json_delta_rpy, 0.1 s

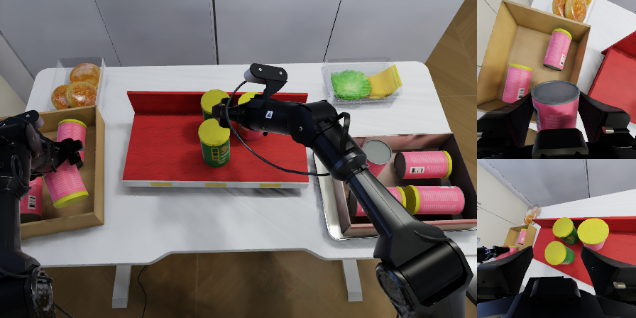R 437 11 238, 53 55 -64, 28 -83 -48, 89. L 359 397 154, 33 16 -93, 45 -89 1, 68. Camera -7 1 846, 48 1 -88, 1 -100 0

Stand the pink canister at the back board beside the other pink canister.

{"right": {"position": {"x": -5.4, "y": 7.2, "z": 4.6}, "rotation": {"roll": 2.0, "pitch": 2.1, "yaw": -1.8}}, "left": {"position": {"x": -0.2, "y": -5.3, "z": 4.3}, "rotation": {"roll": -1.6, "pitch": -1.7, "yaw": 3.2}, "grip": 0.63}}
